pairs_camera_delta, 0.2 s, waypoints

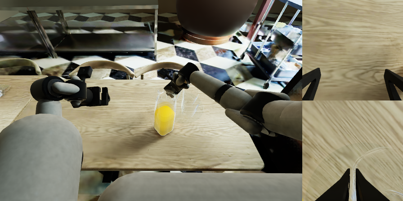R 93 -39 798, -27 33 90, 69 -59 42, 8. L -218 -4 611, 13 11 99, 99 -8 -12, 89. Base. Camera 638, 0 -70 -72

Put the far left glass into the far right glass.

R: position x=+10 y=-63 z=-51 rotation rx=+1.3 ry=+0.8 rz=-0.4 grip=-8 | L: position x=-1 y=+0 z=+0 rotation rx=+0.3 ry=+0.2 rz=+0.3 | base forward=+0 left=+0 turn_left=+0.1
